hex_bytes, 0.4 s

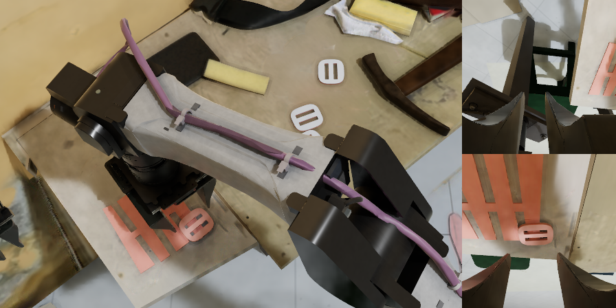R -121 658 220, -1 100 1, 80 0 60, 51. L -330 602 165, -10 99 13, 79 0 61, 22. Camera 708, -8 91 41, 100 9 0

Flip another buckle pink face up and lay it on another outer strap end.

8159ED7788168788E06CA800800800800800800C26
